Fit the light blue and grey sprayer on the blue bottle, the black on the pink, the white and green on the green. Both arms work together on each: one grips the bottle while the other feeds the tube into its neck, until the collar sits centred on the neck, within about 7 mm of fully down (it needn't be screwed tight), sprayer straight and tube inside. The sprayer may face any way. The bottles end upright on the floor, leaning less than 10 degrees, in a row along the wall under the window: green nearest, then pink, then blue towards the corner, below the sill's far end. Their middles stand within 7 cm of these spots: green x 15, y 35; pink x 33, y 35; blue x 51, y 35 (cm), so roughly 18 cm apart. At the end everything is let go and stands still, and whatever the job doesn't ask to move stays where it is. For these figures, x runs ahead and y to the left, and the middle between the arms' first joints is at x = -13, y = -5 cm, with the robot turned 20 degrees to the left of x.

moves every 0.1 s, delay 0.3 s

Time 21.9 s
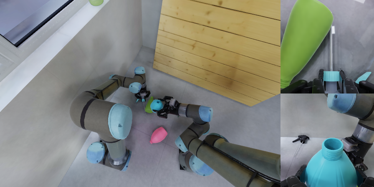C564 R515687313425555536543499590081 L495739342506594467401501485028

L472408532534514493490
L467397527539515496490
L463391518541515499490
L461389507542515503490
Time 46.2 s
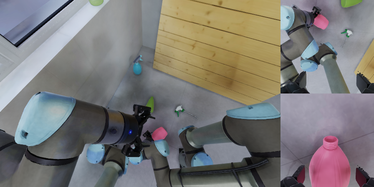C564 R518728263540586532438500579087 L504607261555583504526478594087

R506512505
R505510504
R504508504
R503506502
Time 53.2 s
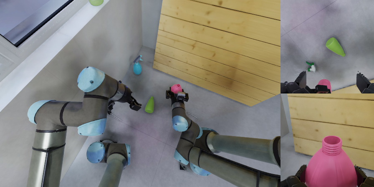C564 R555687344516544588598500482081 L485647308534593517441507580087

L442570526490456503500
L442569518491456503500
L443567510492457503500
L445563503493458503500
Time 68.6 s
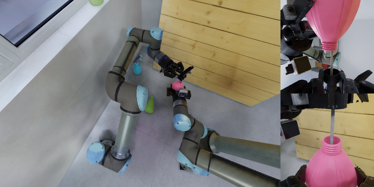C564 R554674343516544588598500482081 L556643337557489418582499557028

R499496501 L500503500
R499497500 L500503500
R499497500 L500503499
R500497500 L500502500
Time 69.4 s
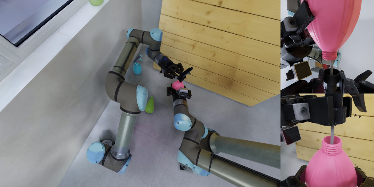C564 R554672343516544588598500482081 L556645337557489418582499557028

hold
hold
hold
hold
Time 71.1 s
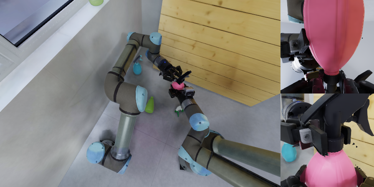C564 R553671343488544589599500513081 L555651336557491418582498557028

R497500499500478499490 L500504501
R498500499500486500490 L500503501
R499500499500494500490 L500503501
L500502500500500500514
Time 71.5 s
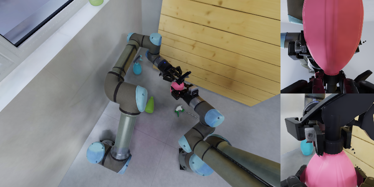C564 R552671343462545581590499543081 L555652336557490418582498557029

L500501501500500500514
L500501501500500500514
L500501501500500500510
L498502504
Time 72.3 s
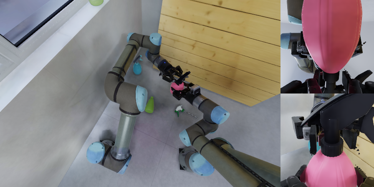C564 R551671343457545579588499548081 L555652336557491418582498557042

L495501507
L496501506
L496501506
L496501505
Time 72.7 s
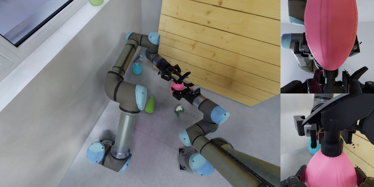C564 R551671342457545579588499548081 L553653339557491418582498557042

L496501505
L497501504
L498501503
L499500502500500500540
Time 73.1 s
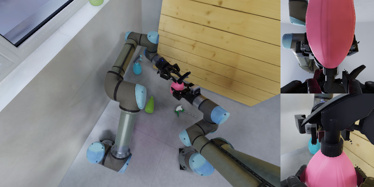C564 R551671342457545579588499548081 L552653341557491418582498557042

L498499502500500500540
L498499503500500500540
L498499503500500500533
L498499503500500500521
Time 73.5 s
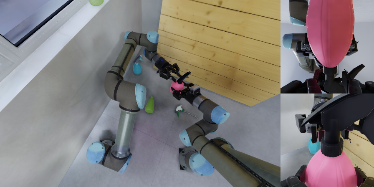C564 R551671342457545579588499548081 L552653342557491418582497557048

L498499502500500500510
L498499502
L498499502
L498499503
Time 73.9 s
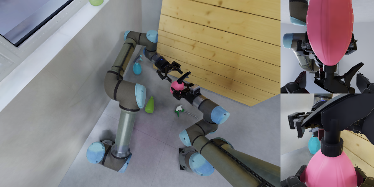C564 R551671342457545579588499548081 L551652343557491418582497557087

L498499503
L498499503
L498499502
L499500502
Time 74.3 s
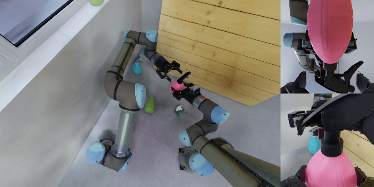C564 R551671342458545579588499548081 L550652343557491418582497557087

hold
hold
hold
hold
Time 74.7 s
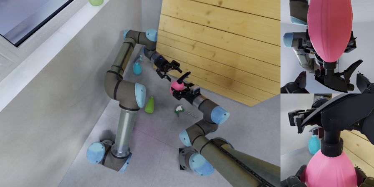C564 R551671342458545579588499548081 L550651344557491418582497557087

L498500500501500500500
L494498497505501498500
L488496494511502495500
L482493490518503493500
L478493489524504491500
L475493489529505491500
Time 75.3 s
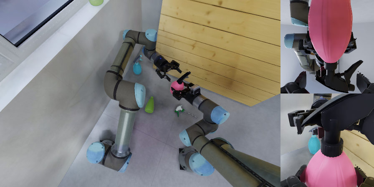C564 R551671342458545579588499548081 L549651344556493418582495557087

L473495490532505490500
L471496492533505491500
L471497494534506491500
L472497498535506493500
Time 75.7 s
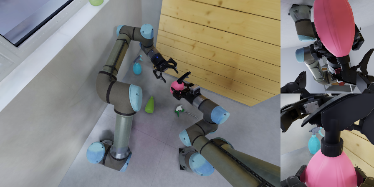C564 R551671342458545579588499548081 L541650340552512415583470547087

L474497501534506494500
L476497503532505495500
L479496505528505496500
L482496505524503497500
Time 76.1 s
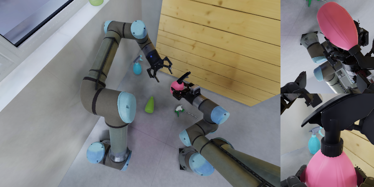C564 R551671342458545579588499548081 L531649339549542424581446522087

L486496505518502498500
L491497502512501499500
L496498501505501500500
hold
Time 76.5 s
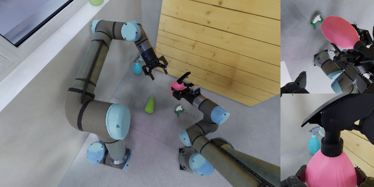C564 R551671342458545579588499548081 L523648341548565441579438497087

hold
hold
hold
L498497499503500500500
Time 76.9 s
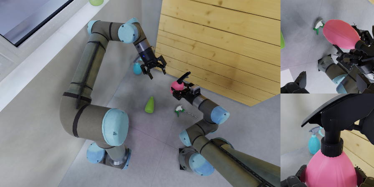C564 R551671342458545579588499548081 L522647341548567443579439493087

L492490497510498499500
L482481494519496499500
L474472492527493499500
L469467489533492500500
L467465486536490500500
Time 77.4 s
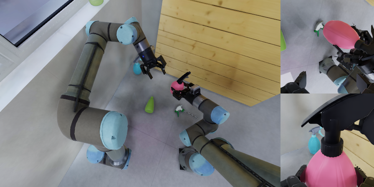C564 R551671342458545579588499548081 L520646341549571449578439490087

L467467484536490500500
L471470484532490500500
L477476486526492500500
L486485490516495500500
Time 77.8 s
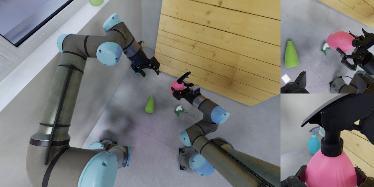C564 R551671342458545579588499548081 L509634337553584486580446474087

L493494495507498500500
L498498499
hold
hold
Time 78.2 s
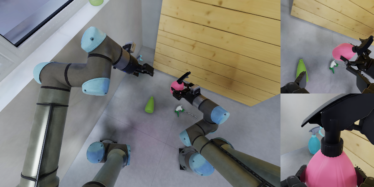C564 R551671342458545579588499548081 L502627332553583516582454466087

hold
R498500504
R490502515498502500490
R478504532497505500490
R463508547495508500490
R449514558494509500490
R434521563494511500490
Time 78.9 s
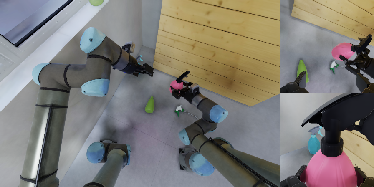C564 R549672346459546579588499547081 L501626332553583517583455466087

R421531563495512500490
R410541558497513499490
R403548550499513499490
R400555539500512499490
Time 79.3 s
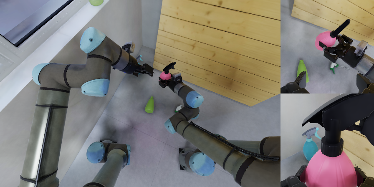C564 R530677366468551580593502536081 L501626332553583517583455466087

R401559526502512499490
R408560514503510499490
R418557504504509499490
R433550497504507500490
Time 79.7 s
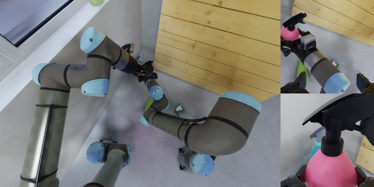C564 R496695384482552583598502520081 L501626332553583517583455466087

R449540494504505500490
R469526495503503500490
R487512498
R497503500
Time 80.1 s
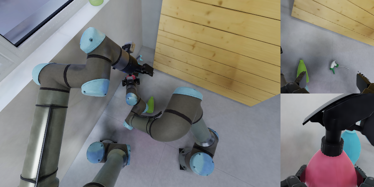C564 R465716385492548587600500509081 L501626332553583517583455466087

hold
hold
hold
R500506500
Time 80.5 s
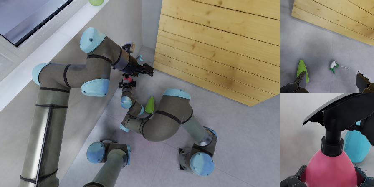C564 R462719384493547588600500508081 L501626332553583517583455466087

R500512500
R500514500
R500510500
R500507500
R500504500
R500503500
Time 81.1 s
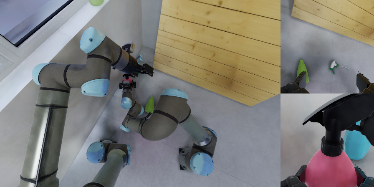C564 R462723384493547588600500508081 L501626332553583517583455466087

R500500500500500500514
R500500500500500500506
R500500500500500500506
hold
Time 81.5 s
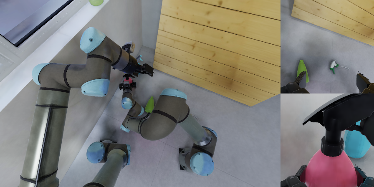C564 R462724384493547588600500508081 L501626332553583517583455466087

hold
hold
hold
hold
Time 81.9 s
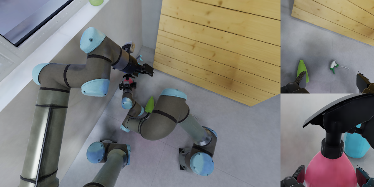C564 R462724384493547588600500508087 L501626332553583517583455466087

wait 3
R500496496
R500492491
R501489487
R501489487
R502489488
R501488488
R502488487
R501489488
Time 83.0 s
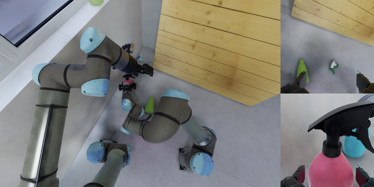C564 R462721380493547588600500508087 L501626332553583517583455466087

R502490489
R501491489
R501494493
R500497497
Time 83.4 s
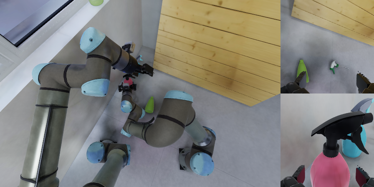C564 R462717376493547588600500508087 L501626332553583517583455466087

hold
hold
R501499499499500501500
R502499497497502504500
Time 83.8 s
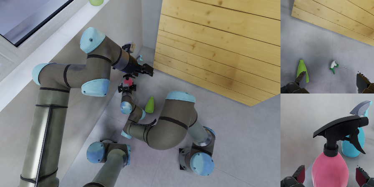C564 R462715374493547588600500508087 L501626332553583517583455466087

R504499494494503507500
R507499491492505510500
R510498488489507513500
R513498484487510515500
R517499480485512516500
R520501477484513515500
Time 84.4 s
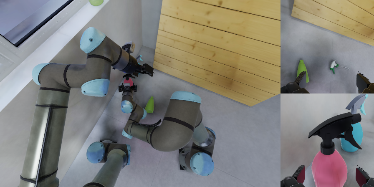C564 R464714371492553585599510503087 L501626332553583517583455466087

R523501474484515515500
R525502473484516514500
R526502473485517513500
R525503475486515511500
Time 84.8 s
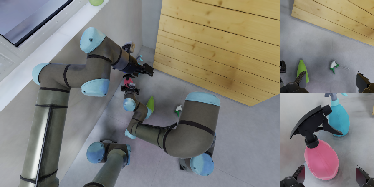C564 R470714364492566575595528485087 L501626332553583517583455466087

R522502477488514509500
R517502481491511507500
R511501488495507504500
R505501495498503501500
